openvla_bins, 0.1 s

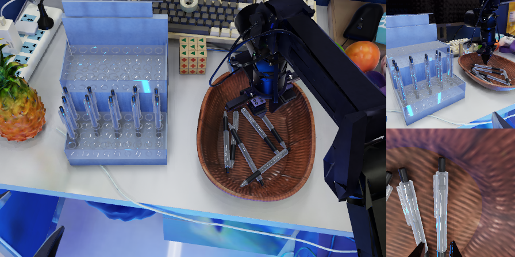R 145 -32 840, 10 52 85, 90 -41 14, 20. L -216 115 560, 52 -69 50, 85 46 -25, 88. Camera 724, 4 -55 -83

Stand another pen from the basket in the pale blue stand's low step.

128 130 131 128 128 128 61 128 128 128 128 128 128 255
